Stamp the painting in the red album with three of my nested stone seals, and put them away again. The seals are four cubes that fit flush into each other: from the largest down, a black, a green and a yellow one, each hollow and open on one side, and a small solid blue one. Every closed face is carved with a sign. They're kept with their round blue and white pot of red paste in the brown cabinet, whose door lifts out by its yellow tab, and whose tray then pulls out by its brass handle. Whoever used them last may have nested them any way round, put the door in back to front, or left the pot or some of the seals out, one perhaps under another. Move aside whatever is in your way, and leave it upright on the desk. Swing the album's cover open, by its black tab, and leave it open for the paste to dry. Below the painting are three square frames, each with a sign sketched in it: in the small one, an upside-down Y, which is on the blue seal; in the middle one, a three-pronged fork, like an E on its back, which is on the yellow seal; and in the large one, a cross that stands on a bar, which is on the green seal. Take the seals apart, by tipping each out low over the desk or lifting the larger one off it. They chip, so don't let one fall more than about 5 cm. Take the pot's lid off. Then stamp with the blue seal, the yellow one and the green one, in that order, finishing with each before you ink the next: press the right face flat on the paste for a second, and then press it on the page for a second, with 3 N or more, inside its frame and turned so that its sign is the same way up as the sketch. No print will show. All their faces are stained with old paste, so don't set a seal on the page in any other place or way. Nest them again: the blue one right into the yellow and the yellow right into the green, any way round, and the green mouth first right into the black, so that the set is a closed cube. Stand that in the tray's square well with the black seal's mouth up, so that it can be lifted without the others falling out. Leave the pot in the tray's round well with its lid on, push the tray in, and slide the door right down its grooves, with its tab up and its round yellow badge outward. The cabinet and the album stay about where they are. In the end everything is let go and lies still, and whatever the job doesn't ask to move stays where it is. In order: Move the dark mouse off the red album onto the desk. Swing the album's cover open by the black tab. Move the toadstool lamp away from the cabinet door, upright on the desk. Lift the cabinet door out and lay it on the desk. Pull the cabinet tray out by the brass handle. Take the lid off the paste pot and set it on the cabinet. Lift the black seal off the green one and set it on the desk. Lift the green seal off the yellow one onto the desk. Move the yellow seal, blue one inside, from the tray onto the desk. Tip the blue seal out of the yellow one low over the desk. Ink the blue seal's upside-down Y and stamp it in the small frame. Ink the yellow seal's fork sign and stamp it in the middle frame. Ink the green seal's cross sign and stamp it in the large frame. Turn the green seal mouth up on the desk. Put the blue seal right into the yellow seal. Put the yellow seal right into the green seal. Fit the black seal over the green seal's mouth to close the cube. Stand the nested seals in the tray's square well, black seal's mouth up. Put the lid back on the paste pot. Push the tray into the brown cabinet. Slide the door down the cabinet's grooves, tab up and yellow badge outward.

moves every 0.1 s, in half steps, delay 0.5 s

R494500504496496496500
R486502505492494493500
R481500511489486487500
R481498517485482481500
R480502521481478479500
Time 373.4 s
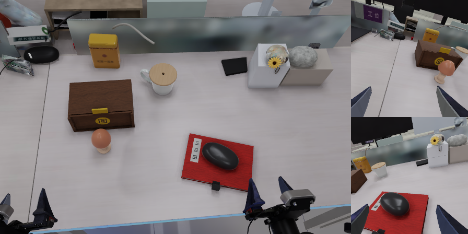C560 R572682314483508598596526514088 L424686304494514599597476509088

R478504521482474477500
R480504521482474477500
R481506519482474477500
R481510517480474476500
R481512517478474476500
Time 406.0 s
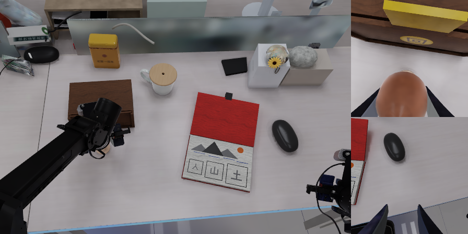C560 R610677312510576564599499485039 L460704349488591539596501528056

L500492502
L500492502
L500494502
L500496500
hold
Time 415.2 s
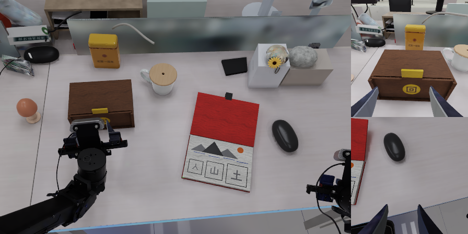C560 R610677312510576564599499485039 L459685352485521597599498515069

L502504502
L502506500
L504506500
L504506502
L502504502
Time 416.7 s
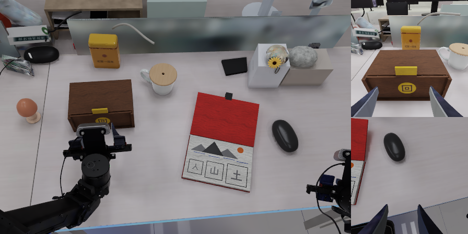C560 R610677312510576564599499485039 L462687353488517598599501513069

L496510532
L497506520
L497502510
L498498504
hold
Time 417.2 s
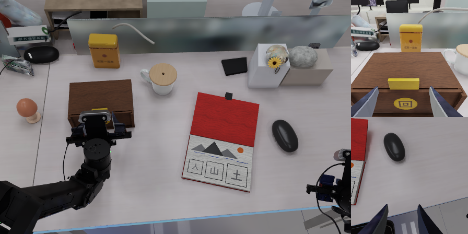C560 R610677312510576564599499485039 L460692365487518598599501513069

L500498502500500500460
L500498500500500500460
L500500500500500500460
L500500500500500500460
L500500500500500500460
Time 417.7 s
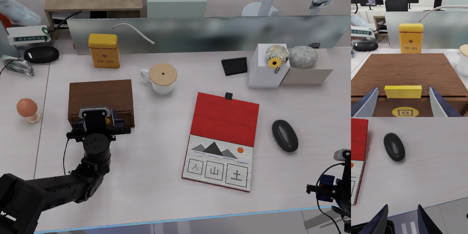C560 R610677312510576564599499485039 L460693367487518598599501513069

L500500500500500500460
L500498500
L498496498
L498482498
L498466496
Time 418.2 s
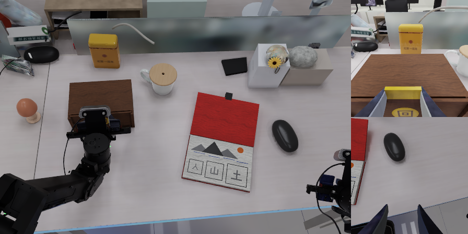C560 R610677312510576564599499485039 L460693368487518598599501513044

L500438498
L500418498
L500408498
L500412498
L500432498
L500450498
L500476498
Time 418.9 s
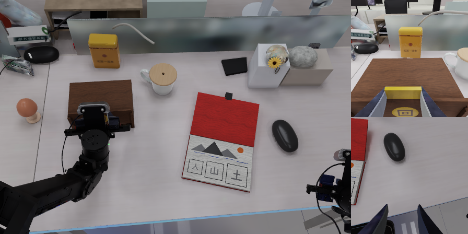C560 R610677312510576564599499485039 L460684367488518598599501512044

L500488498
L500492500
L500490500
L500488500
L500492500
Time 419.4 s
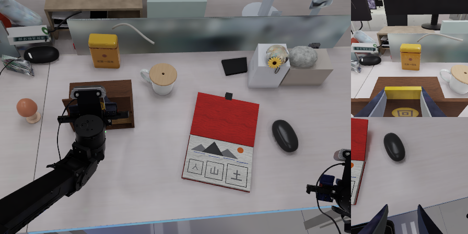C560 R610677312510576564599499485039 L460671368488518598599501512044

L500494500
hold
hold
L491510485494500500490
L480522471488502499490
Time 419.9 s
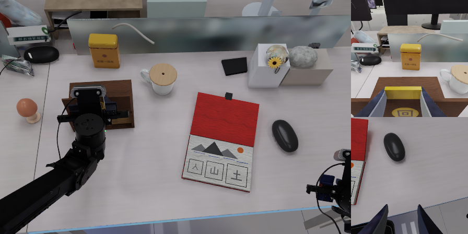C560 R610677312510576564599499485039 L460670368488518598599501512044

L465526453480502499490
L454526447472502498490
L458520449474502498490
L458522449470502498490
L454524443466504498490
L458520447470502498490
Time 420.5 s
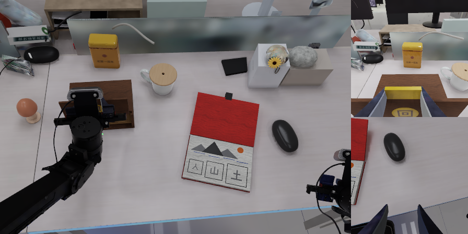C560 R610677312510576564599499485039 L457671363488523597599502512044

L456518449470502498490
L454522445466504498490
L457516453470502498490
L457510453470502498490
L454512449466504498490
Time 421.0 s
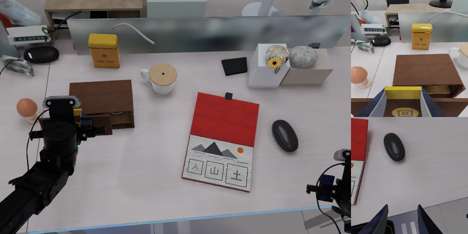C560 R610677312510576564599499485039 L446671352489540591599502511044

L459512457470504498490
L459512457470504500490
L451512452464506497490
L459510461472504498490
L459512461470506498490
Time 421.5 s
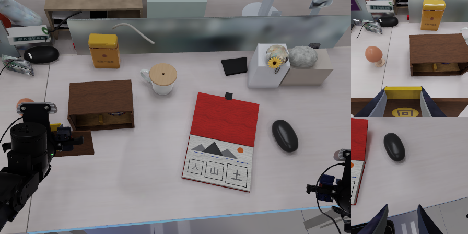C560 R610677312510576564599499485039 L434672339491561579599502511044

L453514459464506497490
L458510467470504498490
L458514465468506496490
L451514462464506495490
L460512471470504496490
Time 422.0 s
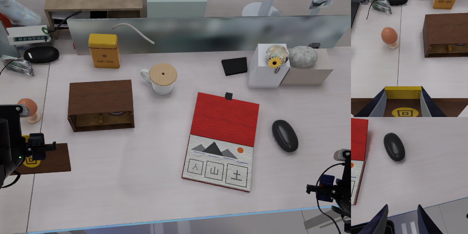C560 R610677312510576564599499485039 L424671332491574567599503510044

L460514473468506496490
L448512474464506493490
L457512479472504496490
L465532481472504494490
L459544485470504494490
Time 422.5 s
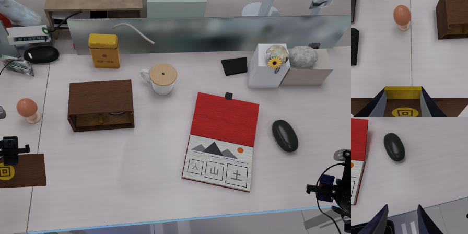C560 R610677312510576564599499485039 L410671324492588547600504509044

L457544487472502494490
L463552485474504496490
L465560485476504496490
L461568485474502496490
L459570485474502494490
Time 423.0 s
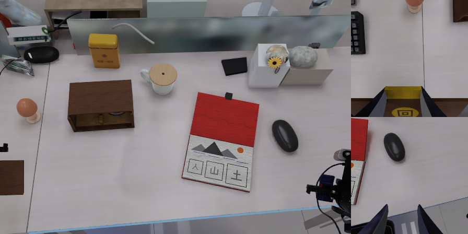C560 R610677312510576564599499485039 L400673322495595531600503506044

L459570485474502494490
L457570483474502496490
L475546486482502497490
L477546488482502497490
L469554488480502497490
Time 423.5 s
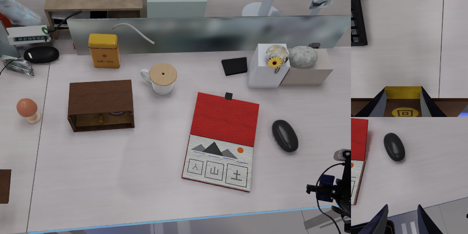C560 R610677312510576564599499485039 L389686320497599512600503504044

L461572483474500494490
L475548484480500495490
L483540489484500495490
L485540491484502495490
L483548487482502495490
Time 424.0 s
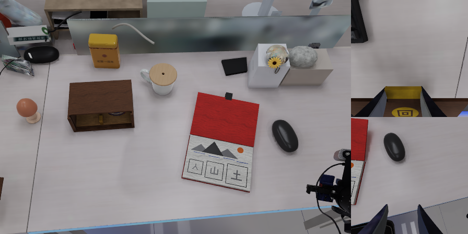C560 R610677312510576564599499485039 L380698319498600499600502503044

L485542485484500495490
L493524487488500497490
L501522490492500495490
L503524490492500495490
L505526490492500495490
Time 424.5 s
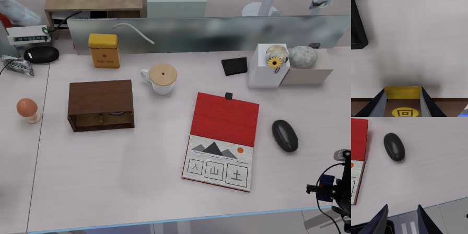C560 R610677312510576564599499485039 L374708318499599489600502503044

L505526488492500495490
L507520486492500495490
L509520485492500493490
L509522485494500494490
L509520485494500496490
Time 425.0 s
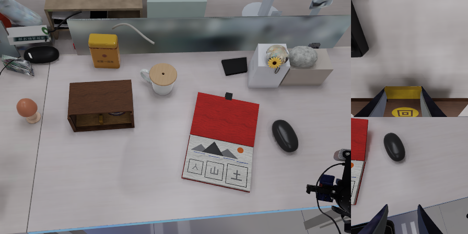C560 R610677312510576564599499485039 L371713318498599485600502503044

L509516487494500496490
L509512487494500496490
L511510485494500494490
L511510485492500493490
L509506487494500496521
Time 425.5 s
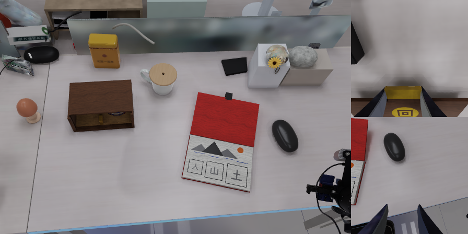C560 R610677312510576564599499485039 L371716318498599485600502502044

L509506487494500496521
L509506487494500496519
L509506487494500496500
L507506488494500496500
L505504492
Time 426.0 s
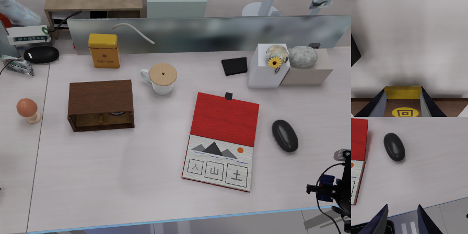C560 R610677312510576564599499485039 L371717318498599485600502502045

L504504496
hold
hold
hold
hold
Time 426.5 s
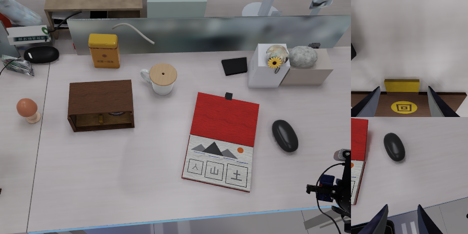C560 R610677312510576564599499485039 L372717317499599483600501502064

hold
L504486504
L508472507502500500500
L528466522512498501477
L549464538522498502477
L543472537522498502486
L545484537524496502490
L554492536526494502491
L563488543528496502495
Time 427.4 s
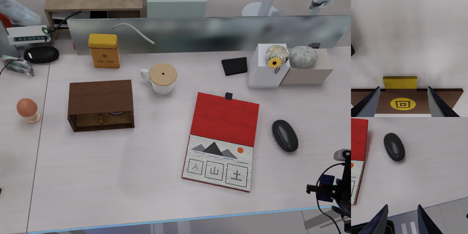C560 R610677312510576564599499485039 L374715317500599483600500502055

L565486547532496502500
L565488543532496502500
L561488540532496502500
L563486545532496502500
L563486545534494502500
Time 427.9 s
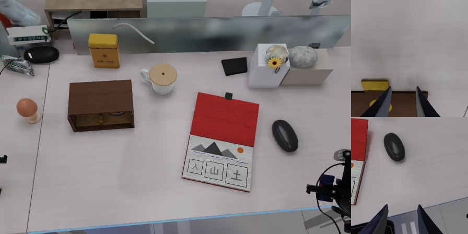C560 R610677312510576564599499485039 L387711325499600500600501502033

L563486543532494500500
L563484543532494500500
L565484545534494500500
L561484544534494502500
L559482544534494502500
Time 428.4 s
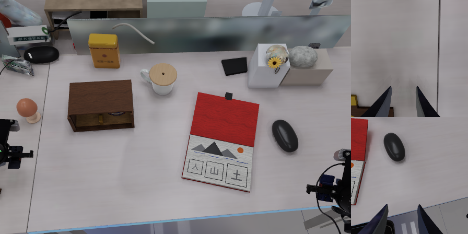C560 R610677312510576564599499485039 L403710332497598521600502504033

L561480544534494502500
L561480542534494500500
L561480542534494500500
L563478543534492502500
L561478542534494502500
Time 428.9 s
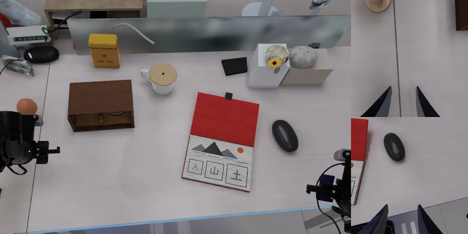C560 R610677312510576564599499485039 L419709340496591541600502506033

L561478540534494500500
L563482541536492501500
L563484539534494500500
L558488532530494498500
L548488529528494498500
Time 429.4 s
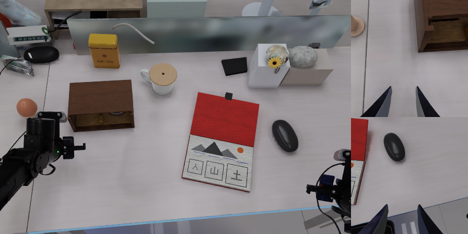C560 R610677312510576564599499485039 L435707347494580559600502507033

L542490525524494500500
L532488522522494500500
L525488518518494499500
L515488515514494497500
L513490511512496497500
